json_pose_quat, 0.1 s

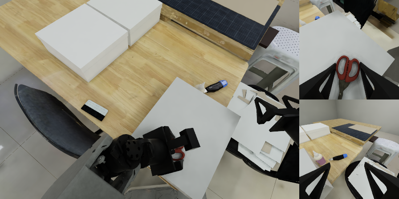R 444 -253 175, 93 0 -36, 1 -100 0, 89. L 329 55 121, 9 -69 -72, -99 -17 3, 64. Camera 277 169 578, 42 -10 -90, -8 -99 8
{"right": {"position": [0.444, -0.253, 0.175], "rotation": [0.000, -0.824, -0.003, -0.567], "gripper": 0.089}, "left": {"position": [0.329, 0.055, 0.121], "rotation": [0.254, 0.711, -0.594, 0.278], "gripper": 0.064}}

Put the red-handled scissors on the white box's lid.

{"right": {"position": [0.444, -0.254, 0.175]}, "left": {"position": [0.334, 0.054, 0.116], "rotation": [0.247, 0.710, -0.592, 0.290], "gripper": 0.022}}
